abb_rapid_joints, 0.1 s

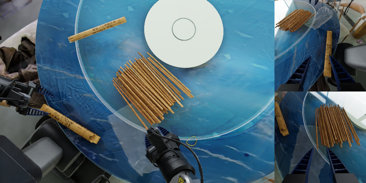R joints -3 -57 -4 -96 92 -75 16, 338 -312 113, 22 54 -81, 95 -31 5, 47. L joints 32 23 -6 -134 -116 -69 -17, 169 78 91, 24 -74 -63, -95 -30 -1, 63. Camera 337 -236 914, 11 9 -99, 62 -79 0
T_ROB_R: MoveAbsJ [-3.5,-57.0,-3.8,-96.0,92.0,-75.5,16.2], vmax, fine, tool0;
T_ROB_R: g_MoveTo 46.8;
T_ROB_L: MoveAbsJ [32.3,23.3,-5.5,-134.1,-116.5,-68.6,-17.3], vmax, fine, tool0;
T_ROB_L: g_MoveTo 62.7;

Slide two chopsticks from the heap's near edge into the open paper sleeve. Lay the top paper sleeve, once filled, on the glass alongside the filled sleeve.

T_ROB_R: MoveAbsJ [-12.9,-58.0,4.2,-89.0,93.5,-80.1,12.6], vmax, fine, tool0;
T_ROB_R: g_MoveTo 37.9;
T_ROB_L: MoveAbsJ [28.7,23.9,-13.3,-131.1,-120.2,-69.4,-15.2], vmax, fine, tool0;
T_ROB_L: g_MoveTo 56.4;
